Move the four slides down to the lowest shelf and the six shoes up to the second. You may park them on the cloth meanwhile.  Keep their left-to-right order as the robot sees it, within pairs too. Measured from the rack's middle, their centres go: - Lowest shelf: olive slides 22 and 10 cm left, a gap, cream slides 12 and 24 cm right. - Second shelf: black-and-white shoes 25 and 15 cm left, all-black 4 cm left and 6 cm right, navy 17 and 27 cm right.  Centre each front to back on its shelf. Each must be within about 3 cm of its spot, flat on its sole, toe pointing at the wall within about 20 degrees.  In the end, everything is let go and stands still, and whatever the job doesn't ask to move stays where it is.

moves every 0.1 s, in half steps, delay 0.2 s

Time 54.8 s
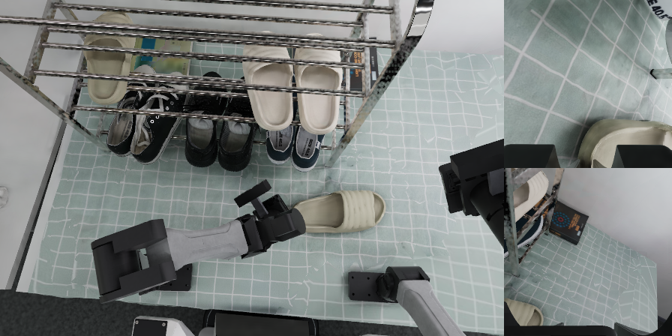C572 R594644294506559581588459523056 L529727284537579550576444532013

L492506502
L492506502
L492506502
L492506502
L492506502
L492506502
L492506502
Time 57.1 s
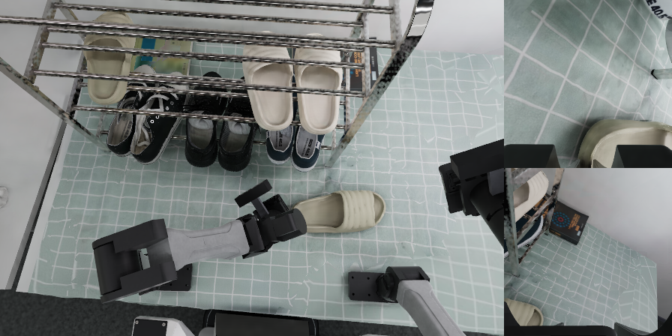C572 R594644294506559581588459523056 L528727284535579550577445533019

L498512490498502496510
L494514487
L494514487
L494514487
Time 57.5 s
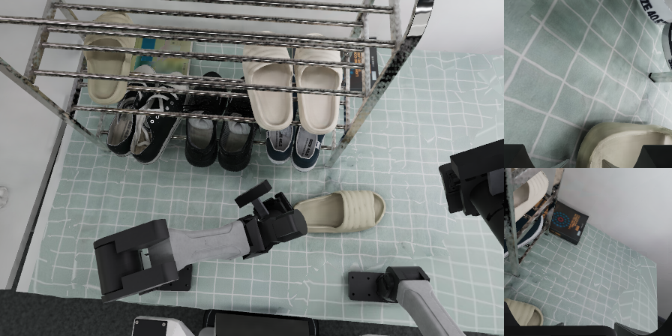C572 R594644294506559581588459523056 L529727285535578552576444532035

L481512483495502504500
L465510477493502508500
L454498469494502510500
L446486461495504513500
L452458465507516519500
L471430476517528518500
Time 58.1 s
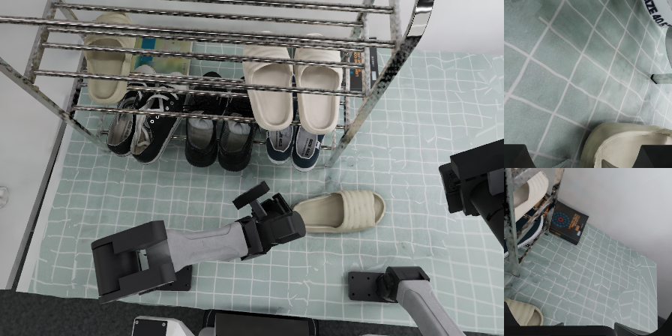C572 R594644294506559581588459523056 L526727284534578553576445533034

L479412503537544531500
L489394529552558540500
L498382556561570555500
L497376574566576566500
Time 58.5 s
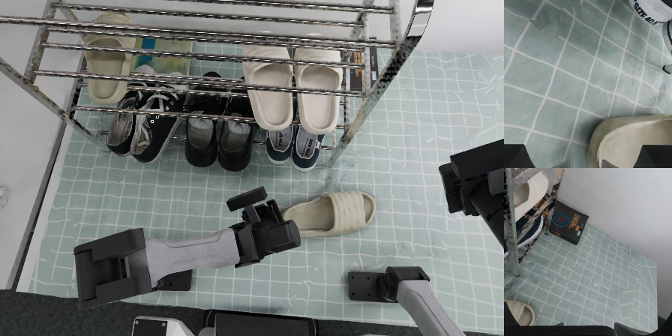C572 R594644294506559581588459523056 L518724280525580555590459518035

L491374584564576574500
L485380589563574581500
L478380590558572590500
L476376591555570598500
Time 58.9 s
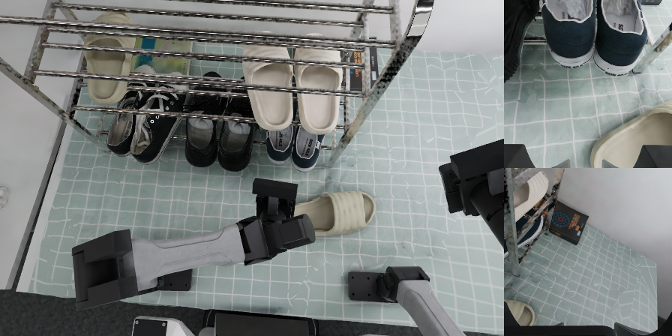C572 R594644294506559581588459523056 L516710289521570568597494476035

L482370588550566600500
L485366586546564602500
L486362584540558603500
L488362583538556604500
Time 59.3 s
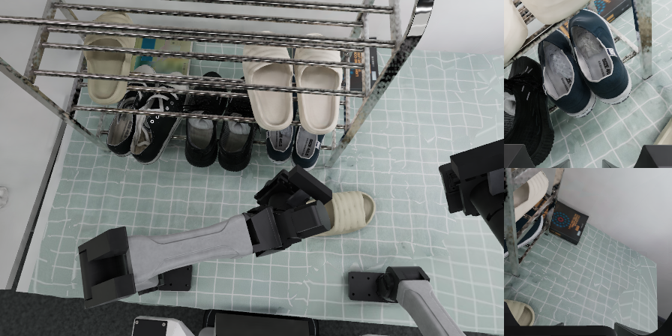C572 R594644294506559581588459523056 L513694301515560579573547451035

L494366576533548597500
L496372571529542590500
L508402549521530554500
L516430530513520523500
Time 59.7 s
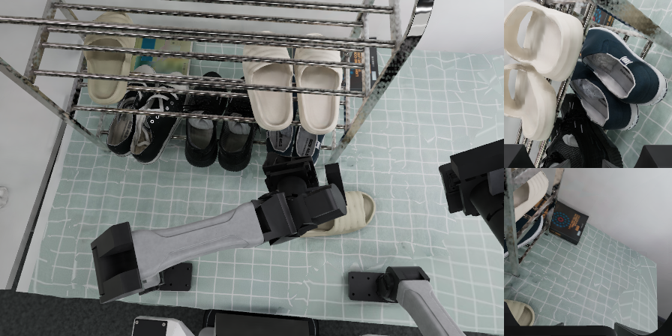C572 R594644294506559581588459523056 L512678312507552585525582448035

L517454516508512503500
L517464512506508493500
L516468510504504489500
L516468510504502485500
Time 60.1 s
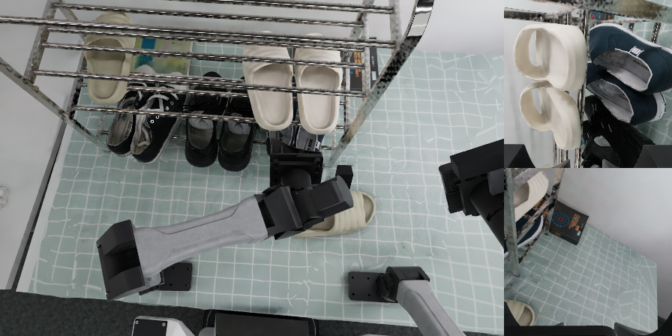C572 R594644294506559581588459523056 L512671316506549587502587451035

L516470510504502485500
L516470510504502485500
L516470510504502485500
L516470510503502483500
L518470509503502483500
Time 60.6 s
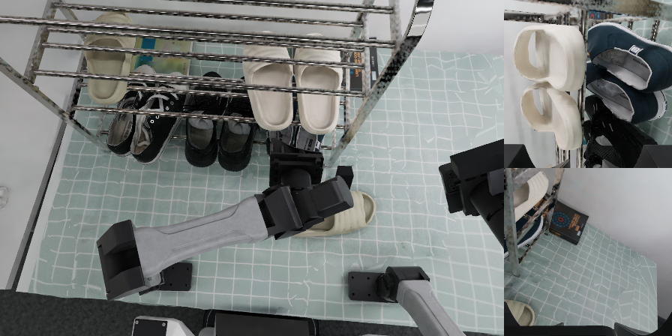C572 R594644294506559581588459523056 L512671316505549587500587451035

L516470510503502483500
L518470509503502483500
L516470510503502483500
L516470510503502483500
L516470510503502483500
L516470510503502483500
L516470510503502483500
L515474508503502483500
L512480507502502486500
L511486504501502488500
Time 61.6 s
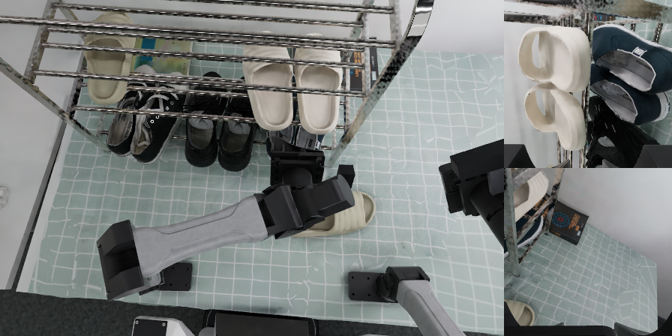C572 R594644294506559581588459523056 L512669316506548587501588452035

L510488502501502488500
L510488502501502488500
L510490502501502488500
L510490502501502488500
L510490502501502488500
L510490502501502488500
L517500516499504489505
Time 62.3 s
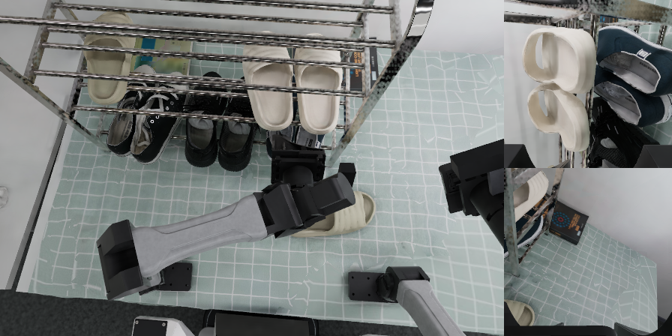C572 R594644294506559581588459523056 L513668317507547588502588452035

L523512531499506489505
L522524552499504489500
L523536562498504492500
L520550561
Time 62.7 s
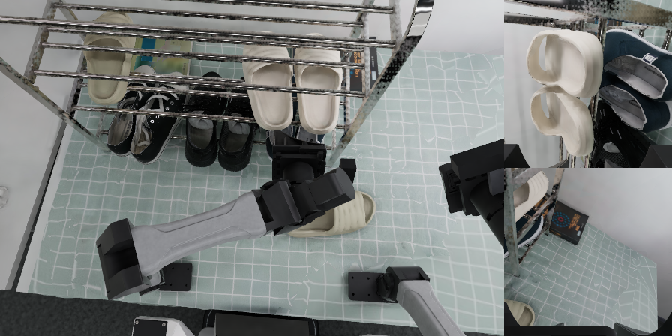C572 R594644294506559581588459523056 L514668320508546588505588453040

L518556556496506502500
L516554543495506503500
L515548537495506503500
L512542525496506502500
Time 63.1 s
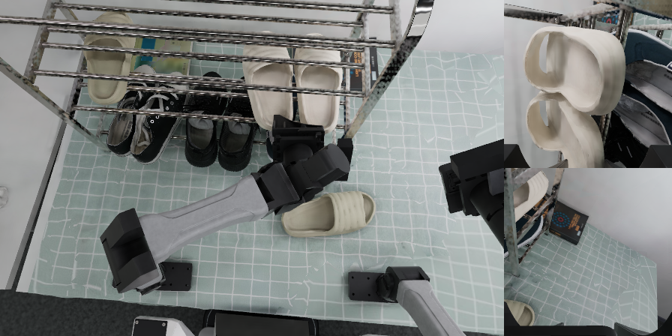C572 R594644294506559581588459523056 L514671330508546589507588454040

L509538518496504502500
L508532507
L507532506
L507530506
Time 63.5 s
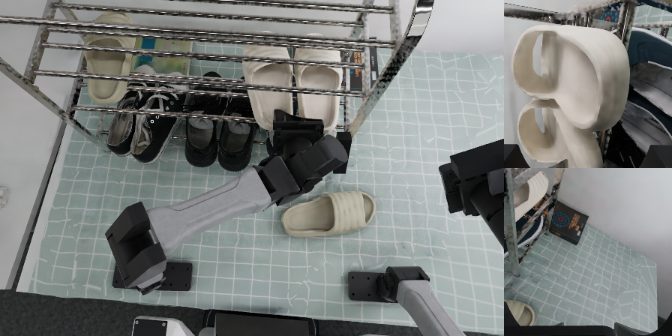C572 R594644294506559581588459523056 L515673334508546588506588454040

L507532506
L507532506496504500493
L507532506496504500493
L507530506496502500487
L505522506497500499487
L505522506499500498487
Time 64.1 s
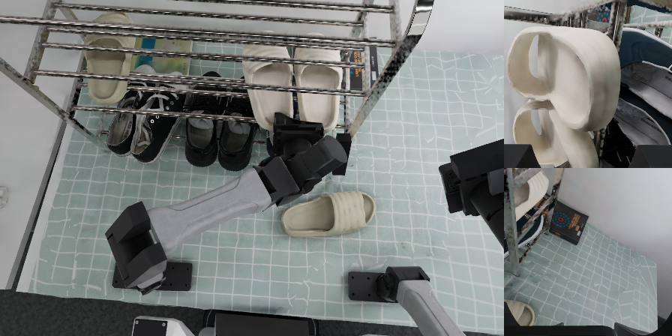C572 R594644294506559581588459523056 L515675333508547588505588452030

L503520507499500498487
L503520507499500498487
L503520507499500498487
L503520507499500498493
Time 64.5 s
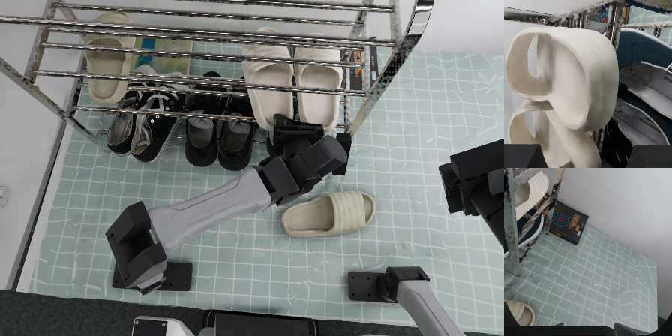C572 R594644294506559581588459523056 L515675333509548588505588452023

L503520507499500498493
L504508498504498498493
L503494492509496496490
L504484480513496494490
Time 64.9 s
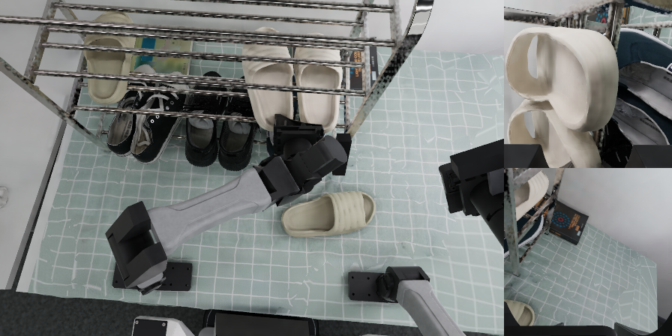C572 R594644294506559581588459523056 L515675333509548588505588452023

L505476469516498492490
L503484470511500495488
L502486472506500495493
L499488478504502494493
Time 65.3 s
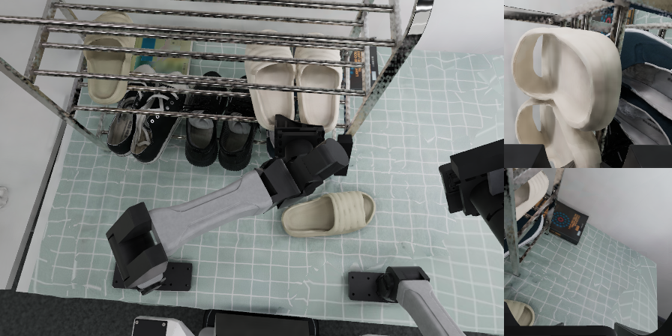C572 R594644294506559581588459523056 L515674333507544589506589456020

L496488482502500495493
L494488483502500495490
L494488483502500495490
L495486485
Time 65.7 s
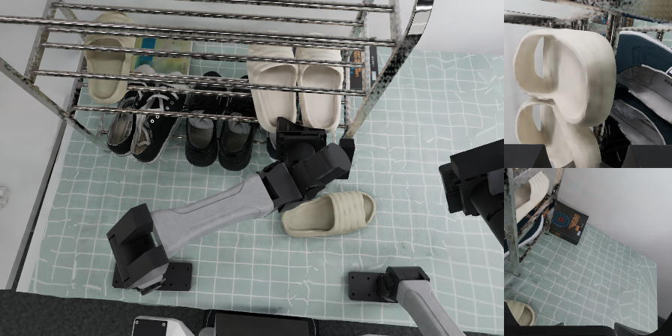C572 R594644294506559581588459523056 L516674332508543590505590456020

L495486485502500495490
L494486483502500495490
L494486483502500495490
L495486485
L495486485
L494486483502500495490
L494488483
L495488485
L495486485502500495490
L494486483
L494486483502500495490
L495488485
L495486485502500495490
L494486483502500495490
L495488485
L495488485
L494486483502500495490
L494488483
L495486485502500495490
L495486485
L485490478501502493490
L476492474498504490490
L452488468498508490490
L433482465498510490490
L403482464498514490490
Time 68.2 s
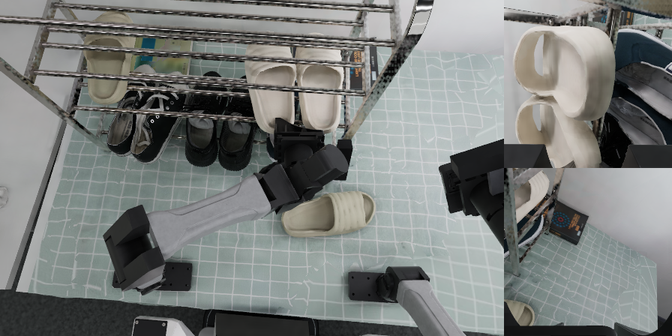C572 R594644294506559581588459523056 L514674330508544590506590456020

L384480471501516493490
L361482477502518495490
L355484482503520496490
L356496480499524498490
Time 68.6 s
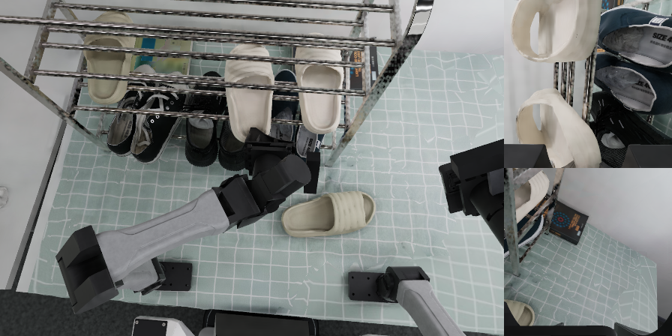C572 R594644294506559581588459523056 L498674325513546588504588453020

L359506474495526503490
L375508475496526502490
L389512475496528502490
L412520477496526502490
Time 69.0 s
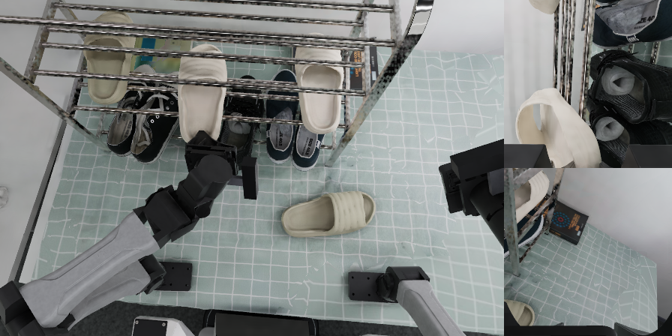C572 R594644294506559581588459523056 L470672322517547587504588452019

L429524480496524502490
L450528484496522500490
L460530486497520499490
L476522491504516498490
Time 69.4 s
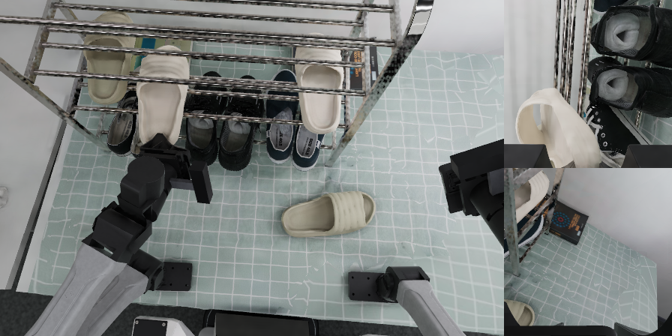C572 R594644294506559581588459523056 L449672321518546587505588452019

L489512496510512498490
L502512499507510497490
L505512502505506496490
L507510501
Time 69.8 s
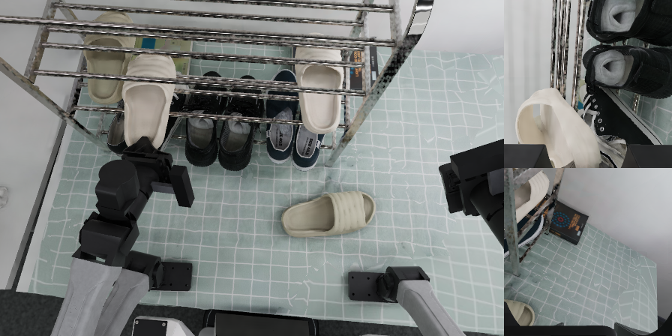C572 R594644294506559581588459523056 L441674320520545587505588453019

L507510501
L507510501
L507510501
L506510499
L506508499
L506508499
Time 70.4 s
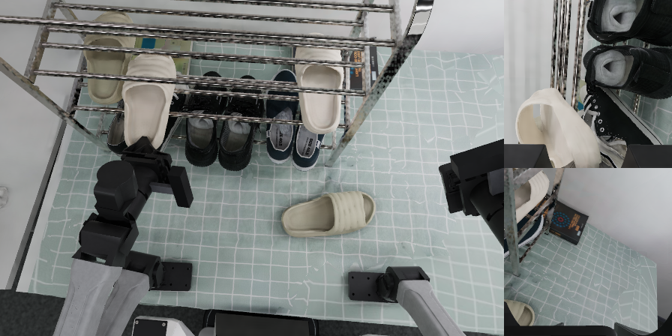C572 R594644294506559581588459523056 L441674320521544587505589454019

L505508497
L505508497
L505508497
L505508497
L505508497
L505506497
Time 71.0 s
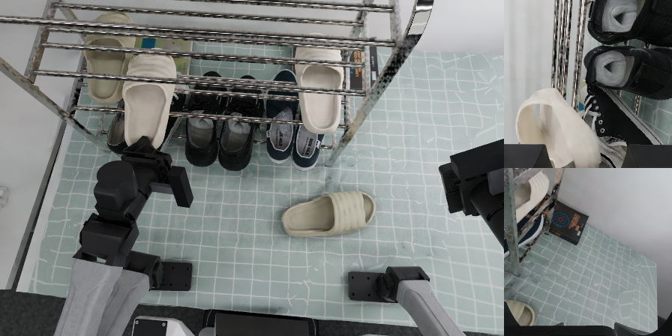C572 R594644294506559581588459523056 L441674320522544587505589454019

L505506497
L505506497
L505506497
L505506497
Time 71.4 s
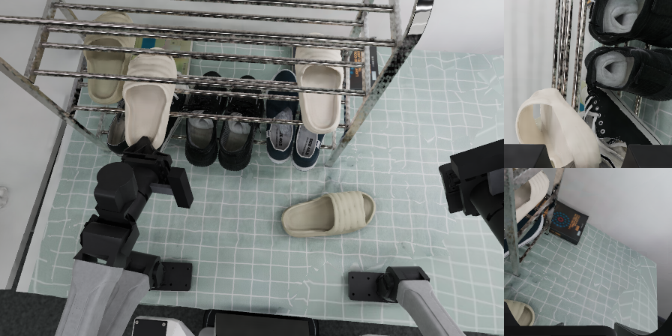C572 R594644294506559581588459523056 L442675320522542588506589455019

L505506497
L505506497
L505506497
L505506497
L504506498
L502504499
L502504499
L504504498
L503496501498502501514
L500488504498502501512
L499488503498502501538
L499486503499500503527
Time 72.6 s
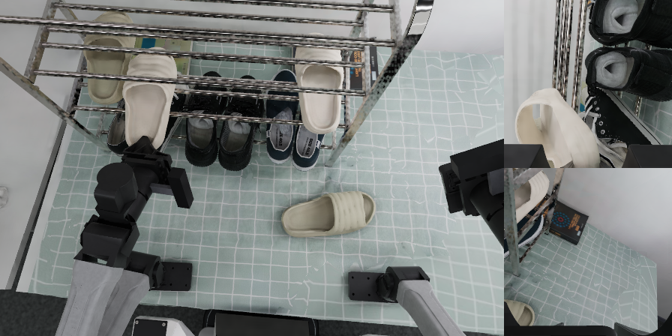C572 R594644294506559581588459523056 L442675320523542588505589456028

L494484501501498502517
L492484502
L492484502
L492486502
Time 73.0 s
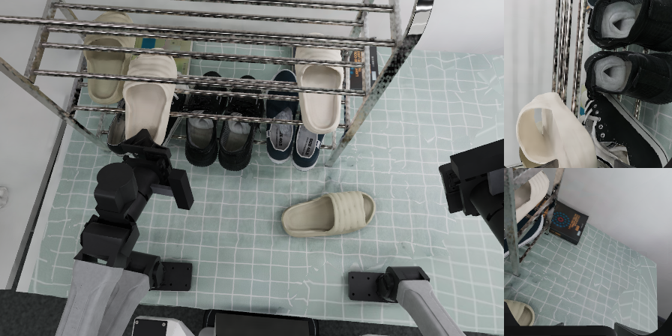C572 R594644294506559581588459523056 L443675320525542587504589455060

L492486502
L492486502
L489488490496496502500
L485490478493496503500
L484486461491496504500
L481474449493496503500
L481460441496496502500
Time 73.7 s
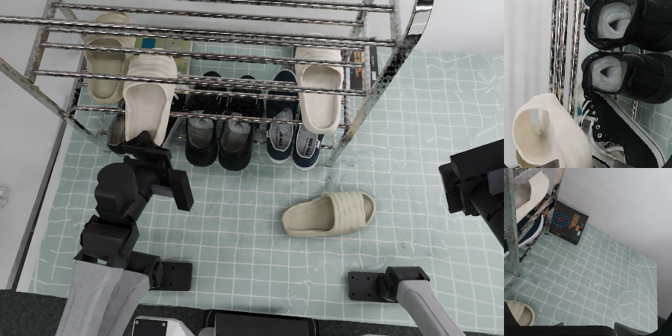C572 R594644294506559581588459523056 L443676319525544586504588453060

L482456438496494502500
L498466448489498501500
L512476459482498500500
L558478482477512502493
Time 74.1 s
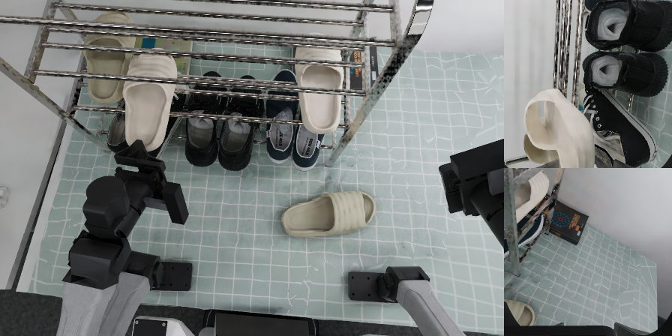C572 R594644294506559581588459523056 L442670312526543586503589454060

L594486502471518505493
L631490520471520509487
L647490530475516512489
L653480534486502509495
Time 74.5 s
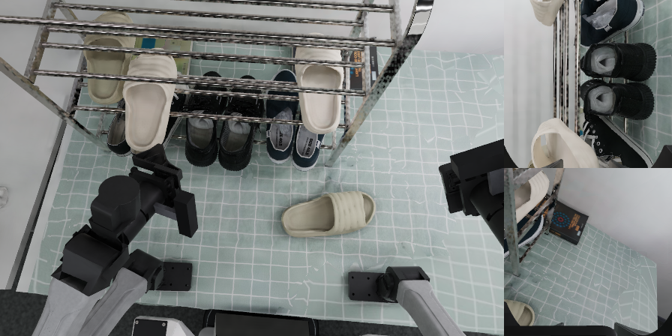C572 R594644294506559581588459523056 L457666309541551576493585447048

L654466540497490504500
L660460539510476498500
L665450540519468489500
L666448539526458481500
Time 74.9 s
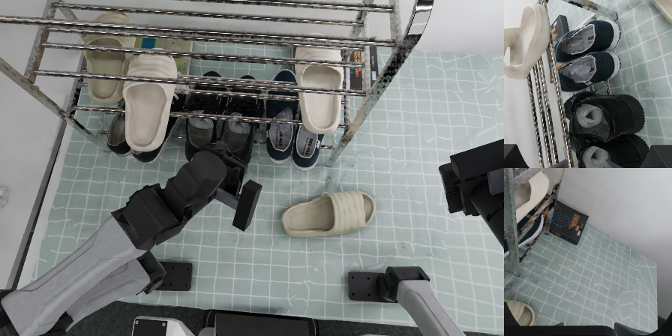C572 R594644294506559581588459523056 L487670312544566561475574438040

L666452537530452475500
L657458532535450470500
L651462524536450468500
L604474519528462476500
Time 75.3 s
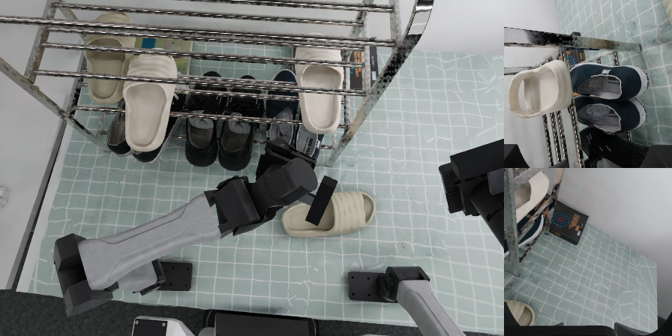C572 R594644294506559581588459523056 L518668315540560569481579442040

L563484517520474486500
L518482516514480491500
L505474515511482490500
L502474514508486489500
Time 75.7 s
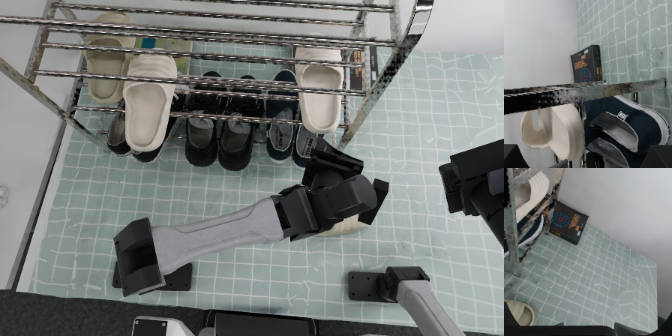C572 R594644294506559581588459523056 L536670315535551578490585449040

L503480512506486490500
L503482512507488492500
L505482511507488492500
L505484511507488492500
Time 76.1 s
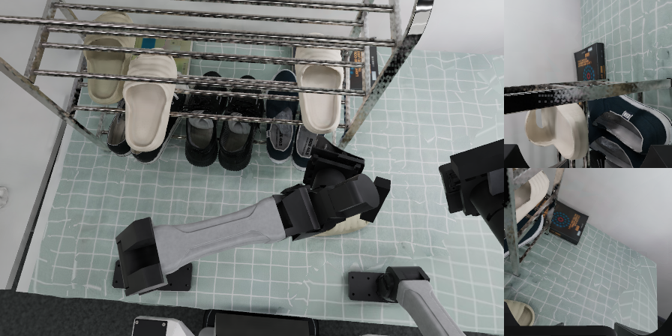C572 R594644294506559581588459523056 L536669316534550580491586450040

L505484511506490493500
L505484511506490493500
L505484511506490493500
L506484508506490493500
L506484508506490493500
L507484510505490491500
L505484511506490493500
L505484511506490493500
L506484508506490493500
L506484508506490493500
L507484510506490493500
L505484511506490493500
L505486511506490493500
L506486508506490493500
L506486508506490493500
L504486509506490493500
L505486511506490493500
L505486511506490493500
L514486520507500488500
L523486531508510483500
L520500546508518483500
